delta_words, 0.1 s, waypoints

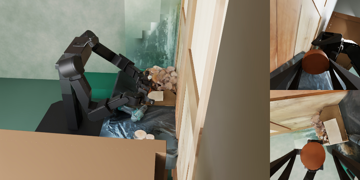R 87 1035 1492, 51 20 84, -24 97 -8, 89. L 83 1034 1511, 24 -5 -97, -93 -31 -21, 61. Camera 1284, 0 56 83, 100 0 0

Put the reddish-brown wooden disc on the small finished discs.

R right 1 up 1 away 9 tipaway 1 ccw 1 close 1 L away 1 tipaway 0 close 13
